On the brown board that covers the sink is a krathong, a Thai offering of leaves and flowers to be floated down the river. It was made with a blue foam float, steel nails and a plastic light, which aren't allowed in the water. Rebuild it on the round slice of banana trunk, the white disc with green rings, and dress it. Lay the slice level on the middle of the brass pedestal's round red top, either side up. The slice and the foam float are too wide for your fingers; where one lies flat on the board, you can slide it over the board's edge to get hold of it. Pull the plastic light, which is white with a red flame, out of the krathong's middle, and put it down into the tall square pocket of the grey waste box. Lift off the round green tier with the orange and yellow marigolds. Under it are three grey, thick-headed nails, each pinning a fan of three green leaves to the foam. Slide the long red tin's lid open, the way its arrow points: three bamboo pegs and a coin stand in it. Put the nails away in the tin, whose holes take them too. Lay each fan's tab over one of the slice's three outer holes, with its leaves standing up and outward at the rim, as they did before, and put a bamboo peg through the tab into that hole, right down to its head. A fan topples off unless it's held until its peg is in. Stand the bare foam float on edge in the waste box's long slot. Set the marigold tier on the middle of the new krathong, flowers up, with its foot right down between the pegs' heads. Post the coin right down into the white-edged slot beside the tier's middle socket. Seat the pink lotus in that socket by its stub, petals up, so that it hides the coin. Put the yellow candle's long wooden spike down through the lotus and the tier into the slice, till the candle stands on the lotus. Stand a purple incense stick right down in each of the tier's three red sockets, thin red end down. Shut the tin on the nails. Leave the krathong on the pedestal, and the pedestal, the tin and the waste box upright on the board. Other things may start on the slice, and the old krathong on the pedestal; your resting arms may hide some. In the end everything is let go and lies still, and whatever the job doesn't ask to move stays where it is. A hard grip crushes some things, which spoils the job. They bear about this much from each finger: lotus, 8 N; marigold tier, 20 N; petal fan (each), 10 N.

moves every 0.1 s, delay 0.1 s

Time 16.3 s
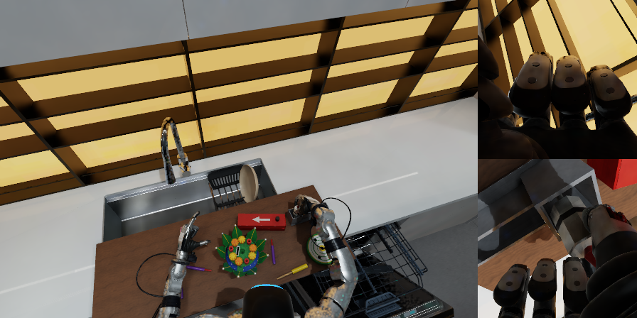C551 R555731368442581497492490401024e579705299 L465720341587516547470443576091e443731261

R499503500
R501502499
R501502499
R501502499
hold
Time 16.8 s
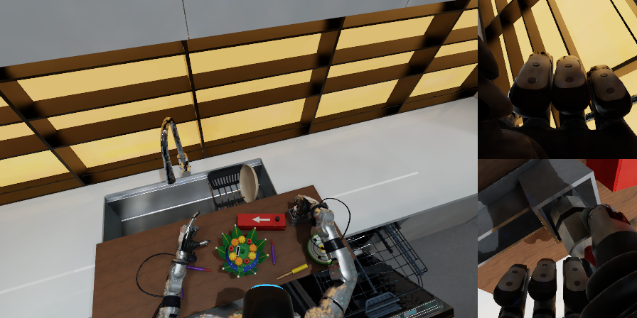C551 R555731368442581496492490401024e579705299 L465720341587516547470443576091e443731261

hold
hold
hold
R500500500499500500519 L500492500500500500461
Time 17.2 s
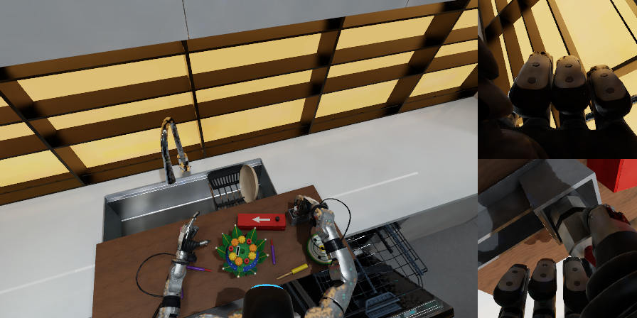C551 R555731368441581496492490401024e579705299 L465720341587516547470443576091e442731261

R501499500500500500519 L500484500500500500461
R501499500500500500513 L501470500501501501476
R500499501500500500505 L502461499501501502492
L501471499
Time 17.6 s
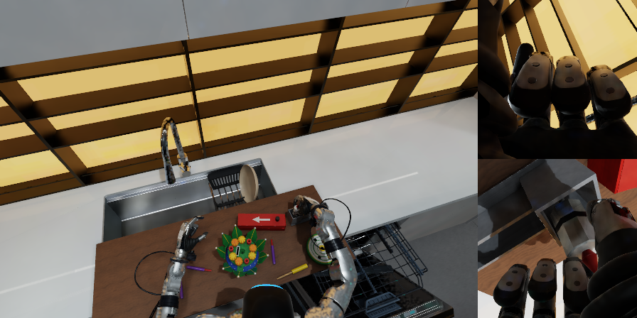C551 R555732368441581496492489401035e579705299 L465714341587518546471442577045e441728261

L505480497502503505500
L508486497504506509500
R499495500 L513491495506509514500
R499491500 L515498493508510517500
